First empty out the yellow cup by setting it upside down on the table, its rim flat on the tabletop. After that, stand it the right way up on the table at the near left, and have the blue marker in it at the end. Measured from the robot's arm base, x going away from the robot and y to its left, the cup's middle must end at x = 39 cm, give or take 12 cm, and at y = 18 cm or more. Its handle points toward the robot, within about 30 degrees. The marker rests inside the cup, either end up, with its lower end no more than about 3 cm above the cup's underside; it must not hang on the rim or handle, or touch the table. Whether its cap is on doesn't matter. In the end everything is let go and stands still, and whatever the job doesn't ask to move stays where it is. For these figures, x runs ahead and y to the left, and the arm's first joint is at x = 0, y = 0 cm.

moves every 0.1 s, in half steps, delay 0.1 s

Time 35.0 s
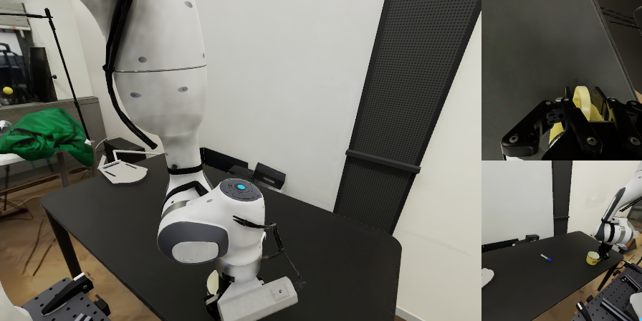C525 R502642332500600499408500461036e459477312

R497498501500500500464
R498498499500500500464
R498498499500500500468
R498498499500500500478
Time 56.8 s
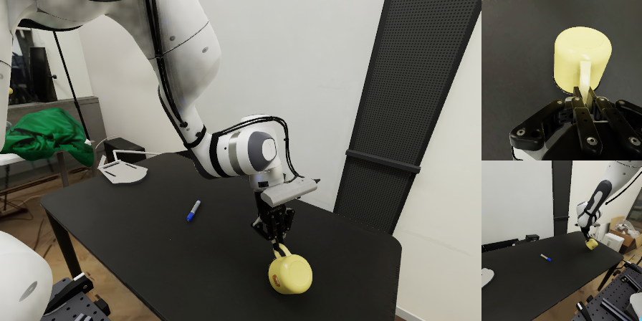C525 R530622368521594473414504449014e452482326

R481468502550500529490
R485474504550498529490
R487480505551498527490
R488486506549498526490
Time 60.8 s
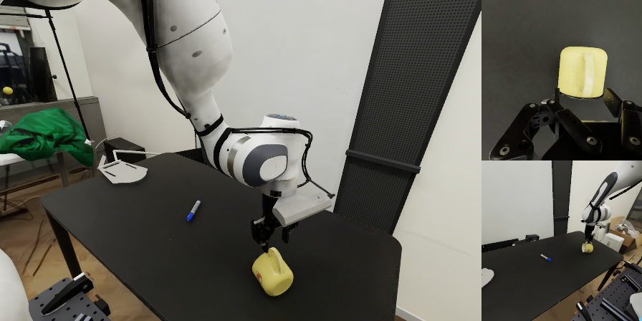C525 R527622368507599492413502450065e455479319

R511496496450506469500
R515496501450504467500
R518496504450504467500
R520496505448502466500
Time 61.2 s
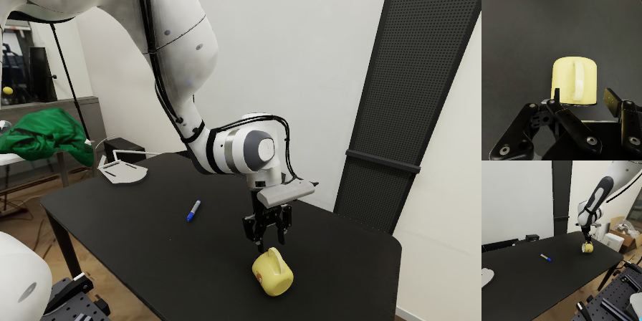C525 R525622366518593468413500451065e451481326

R522494506449502464500
R523494507449502464500
R525492508449500462500
R526492510448500461500
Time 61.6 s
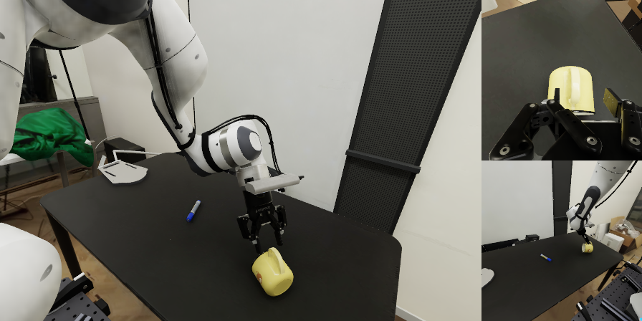C525 R524623365527579445412497452065e447489337

R528490511448498461500
R529490514448498461500
R530490517449498459500
R529490518450496460500
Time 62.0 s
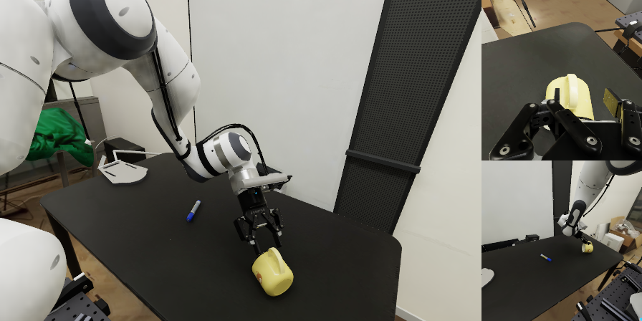C525 R524623364534558426411495454065e444500348

R528490520452496461500
R527490522458494464479
R526490524461494466479
R526494524472494471483
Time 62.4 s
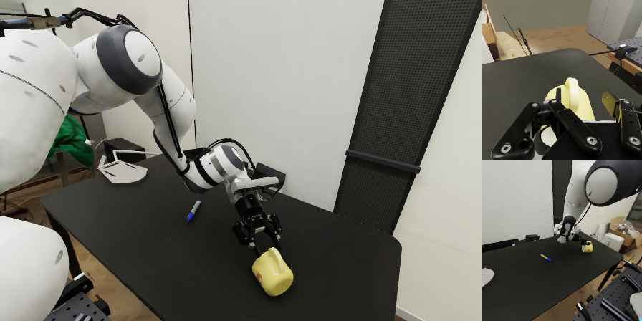C525 R524624364539535415410493456056e441515357

R524496525480492473493
R524494525487492476500
R520486523492492480500
R518480522495492482500
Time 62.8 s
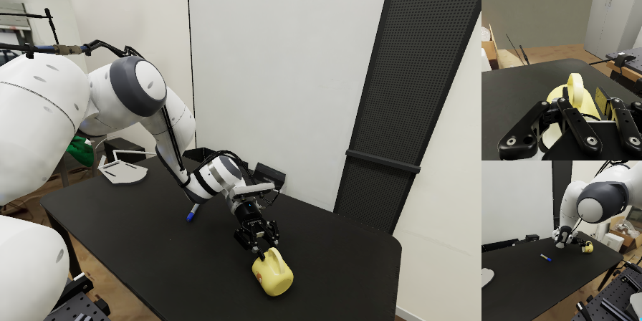C525 R525627364541523412410494457044e441526361

R519476520499492484500
R517474519501492485500
R515474519501492485500
R515474519500492487500
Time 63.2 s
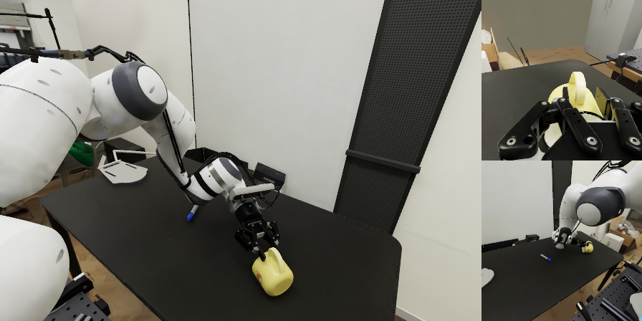C525 R526627365542521412410495456044e440527362

R511480514499494488500
R505486509499496493500
R501494503
hold
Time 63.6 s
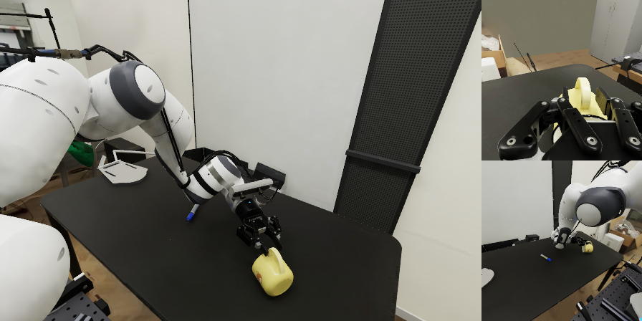C525 R527624367545519413411499454044e440527362

hold
R502502496
R502502496
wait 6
R501500489502502501491
R502500481502502501491
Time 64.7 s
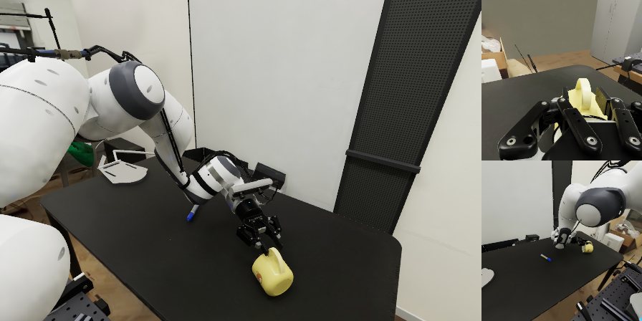C525 R527624367546518413411500454042e439528362

R504502473502500501487
R503502470502500501493
R502502479504498502467
R499500488504498500472
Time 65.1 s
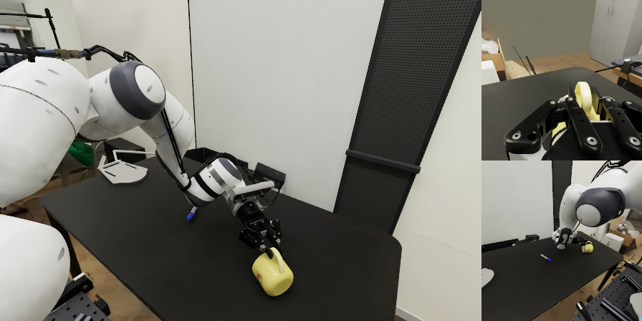C525 R528624364545517412411499454025e440528362

R498498495506498501476
R496498498506498501486
R496498500506498501486
R496498500506498501486
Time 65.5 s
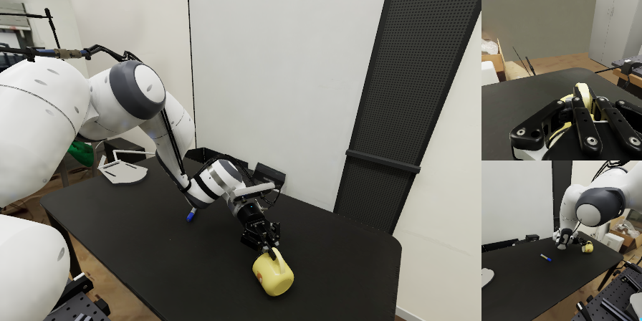C525 R529625362545517412411499454013e440527362

R496498500
R496498500
R496498500
R496498500
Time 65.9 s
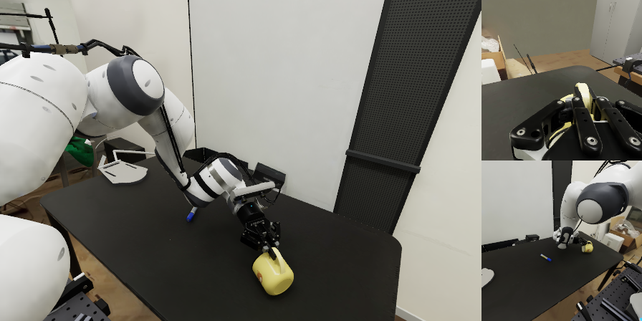C525 R529624362545519413411500454013e440525361

R488488503502502501490
R481476506506504501490
R460466514517508502490
R441460520525512503490
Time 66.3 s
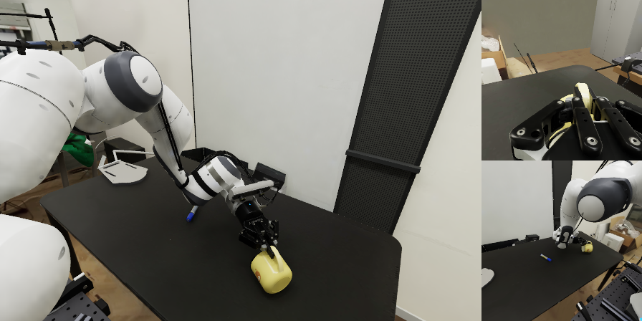C525 R527623363546521413411501454013e439522360

R419462525535516506490
R405468527540520508490
R414478521536518509490
R413486520537518507490
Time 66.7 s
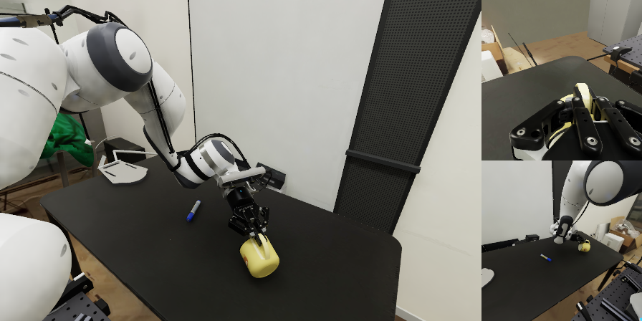C525 R518617368541534415409507458013e436512356

R411494519539520508490
R418498518535520506490
R414498521537520507490
R410500525539520508490
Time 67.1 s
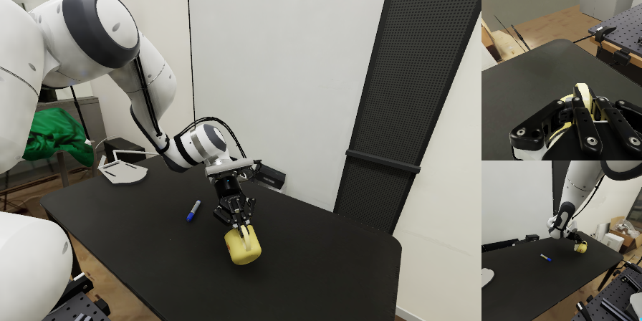C525 R506615372535549420407512466013e435501350

R418502522536520509490
R413502524536520509490
R411504528539520508490
R420506523536520509490
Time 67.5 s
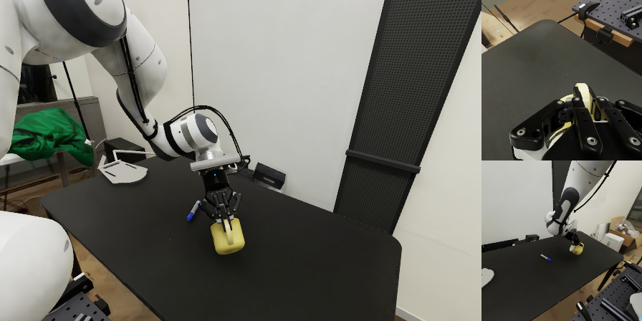C525 R494615376529563428404515475013e433493344

R416506526537520507490
R414508527539520508490
R421508526536520509490
R416510526536520509490
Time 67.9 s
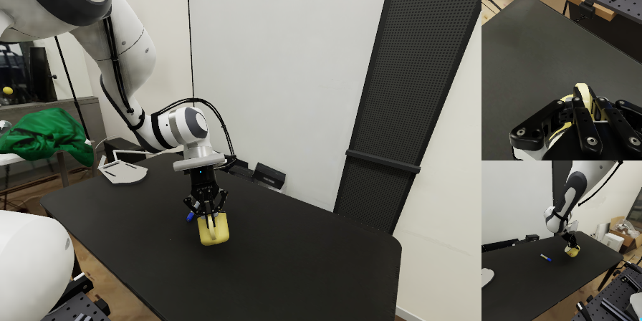C525 R482617381523576440403517485013e432486337

R414514530539520508490
R422514527534518508490
R420516528536520509490
R418518531538520509490
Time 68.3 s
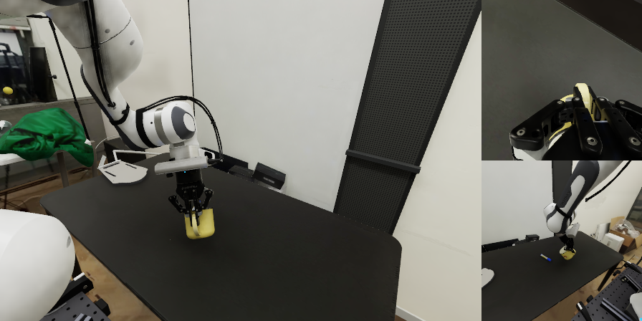C525 R470619385518587453402517494013e431481330

R426516529534520508490
R425518530534520508490
R422522533536520509490
R429522532534520508490
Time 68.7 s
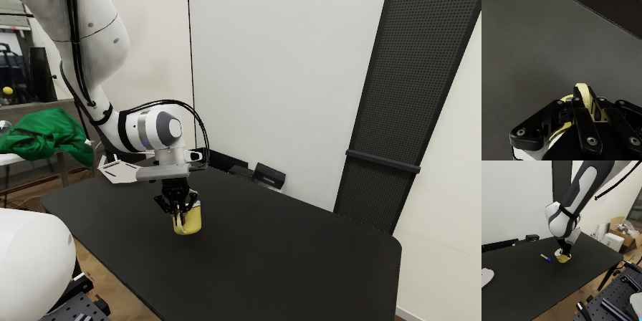C525 R457622389513594469401515504013e430477325

R427524531534520508490
R428528534534520508490
R432526534532520507490
R434532535532520507490
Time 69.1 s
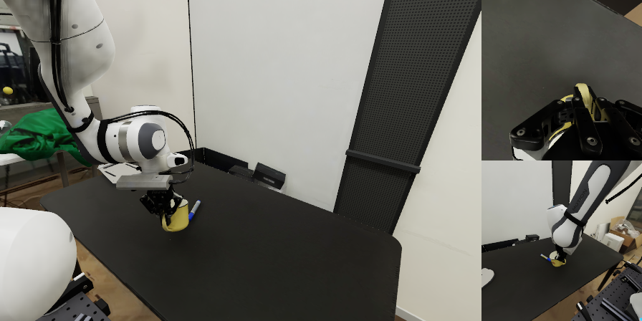C525 R446626393509598484401511512013e429476322

R439534535532518507490
R446534534529518505490
R458538531524516505490
R470540530518514504490
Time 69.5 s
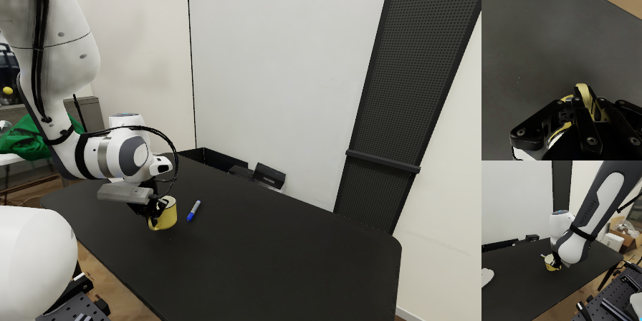C525 R433630397505600503402504521013e426476323

R483540530514512503490
R493538528511512501490
R499534526509510500490
R504534524504508500490
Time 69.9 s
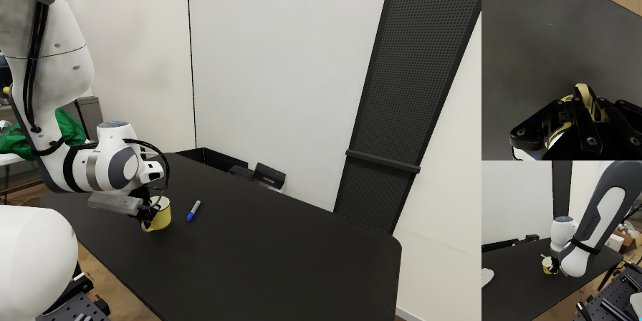C525 R428634398504599511403501525013e424478326

R507534521503508499490
R512534521501508498490
R514534522501508498490
R514534522500506500490
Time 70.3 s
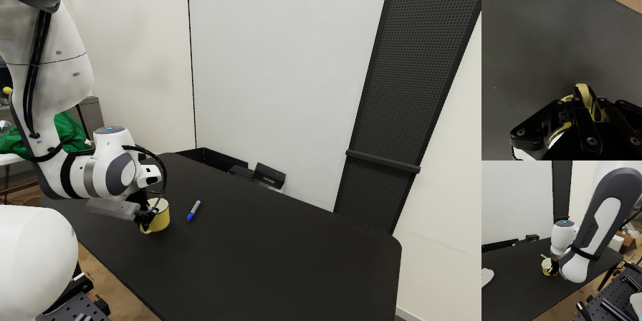C525 R426636399504599513403500526013e423480328

R514528522
R515524523
R519520525
R521516526
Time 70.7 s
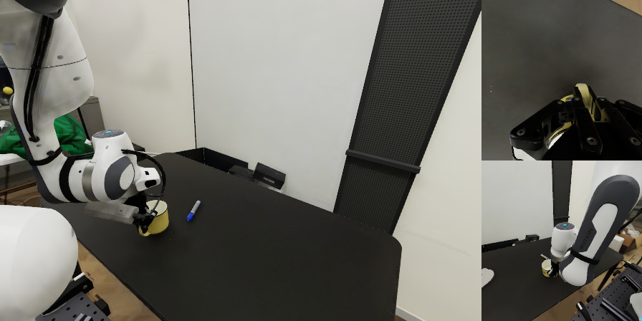C525 R425638398503599514403500526013e422481330

R523516527
R521516526
R520516523
R514514518
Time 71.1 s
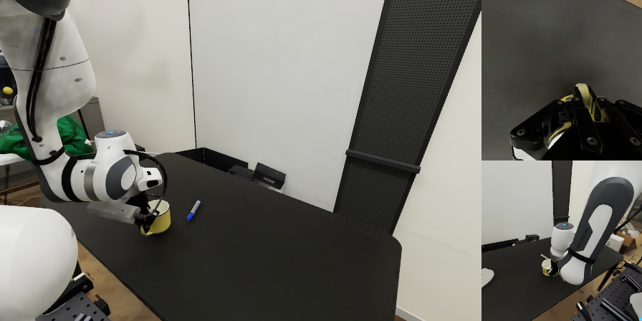C525 R427639400503599514404499529013e422482331

R506510510
R501504503
hold
R497496496
